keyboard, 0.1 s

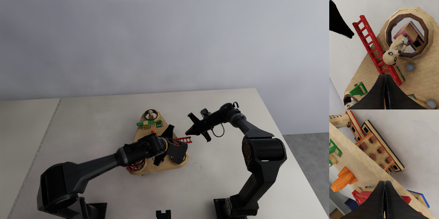R 99 744 434, -71 71 3, 59 61 -53, 0. L 1 665 328, 25 87 43, -39 49 -78, 0. Camera 887, -2 79 62, 100 3 0

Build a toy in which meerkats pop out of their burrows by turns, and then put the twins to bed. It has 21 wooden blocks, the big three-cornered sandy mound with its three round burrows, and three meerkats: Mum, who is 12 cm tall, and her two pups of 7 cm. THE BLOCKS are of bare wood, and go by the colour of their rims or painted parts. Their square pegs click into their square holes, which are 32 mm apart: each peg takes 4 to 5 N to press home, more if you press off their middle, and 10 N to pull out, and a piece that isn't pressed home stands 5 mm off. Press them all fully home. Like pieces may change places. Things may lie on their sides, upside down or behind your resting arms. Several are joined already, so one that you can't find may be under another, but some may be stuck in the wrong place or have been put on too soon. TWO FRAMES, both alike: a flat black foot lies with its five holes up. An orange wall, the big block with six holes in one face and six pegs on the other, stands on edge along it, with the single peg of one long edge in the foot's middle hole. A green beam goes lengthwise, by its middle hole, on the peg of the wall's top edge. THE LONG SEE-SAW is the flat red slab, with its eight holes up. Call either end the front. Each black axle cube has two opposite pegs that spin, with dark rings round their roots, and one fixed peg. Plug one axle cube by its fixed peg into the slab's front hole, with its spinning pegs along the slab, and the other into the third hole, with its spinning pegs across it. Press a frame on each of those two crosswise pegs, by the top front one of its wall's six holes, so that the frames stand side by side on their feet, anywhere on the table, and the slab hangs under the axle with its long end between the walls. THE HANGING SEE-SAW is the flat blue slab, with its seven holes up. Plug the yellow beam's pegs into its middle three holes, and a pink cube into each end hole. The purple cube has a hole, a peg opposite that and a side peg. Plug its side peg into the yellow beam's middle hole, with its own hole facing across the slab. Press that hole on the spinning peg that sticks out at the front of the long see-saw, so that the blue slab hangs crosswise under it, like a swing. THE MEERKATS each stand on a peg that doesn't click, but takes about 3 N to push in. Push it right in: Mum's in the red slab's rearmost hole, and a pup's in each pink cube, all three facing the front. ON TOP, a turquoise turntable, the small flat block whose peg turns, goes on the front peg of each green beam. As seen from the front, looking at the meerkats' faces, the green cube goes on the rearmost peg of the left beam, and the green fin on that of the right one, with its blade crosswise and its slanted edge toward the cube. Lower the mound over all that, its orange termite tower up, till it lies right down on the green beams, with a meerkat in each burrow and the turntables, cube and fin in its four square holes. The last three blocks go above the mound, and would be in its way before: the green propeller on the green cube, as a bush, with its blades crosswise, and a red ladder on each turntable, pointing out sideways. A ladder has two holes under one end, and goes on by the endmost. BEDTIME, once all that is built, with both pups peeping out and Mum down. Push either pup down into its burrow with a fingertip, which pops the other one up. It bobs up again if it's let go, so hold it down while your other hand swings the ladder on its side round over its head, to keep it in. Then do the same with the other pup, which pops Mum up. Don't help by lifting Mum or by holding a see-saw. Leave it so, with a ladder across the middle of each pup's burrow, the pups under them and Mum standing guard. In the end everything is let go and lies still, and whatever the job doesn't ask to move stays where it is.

L> f2
